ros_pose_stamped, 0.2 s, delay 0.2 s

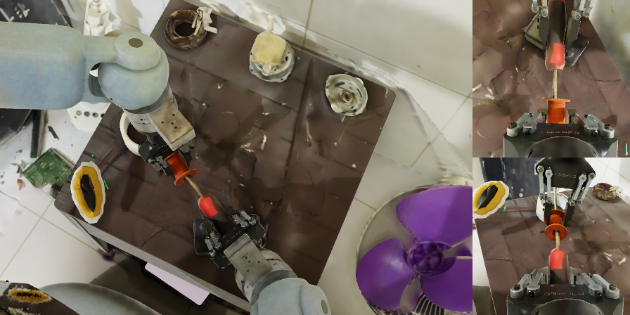R 360 -18 56, 36 63 -69, 92 -37 14, 33. L 395 74 54, -8 -20 -98, -92 38 0, 28. Camera 139 -188 1203, 27 16 -95, 50 -86 0
right_pose: {position: {x: 0.3598, y: -0.0184, z: 0.0560}, orientation: {x: -0.747, y: -0.535, z: -0.359, w: 0.164}}
right_gripper: {position: 0.0329}
left_pose: {position: {x: 0.3950, y: 0.0739, z: 0.0545}, orientation: {x: 0.552, y: -0.826, z: 0.063, w: 0.091}}
left_gripper: {position: 0.0278}

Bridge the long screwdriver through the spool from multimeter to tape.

right_pose: {position: {x: 0.3596, y: -0.0163, z: 0.0483}, orientation: {x: -0.746, y: -0.535, z: -0.360, w: 0.165}}
right_gripper: {position: 0.0000}
left_pose: {position: {x: 0.3933, y: 0.0712, z: 0.0443}, orientation: {x: 0.552, y: -0.827, z: 0.064, w: 0.090}}
left_gripper: {position: 0.0000}
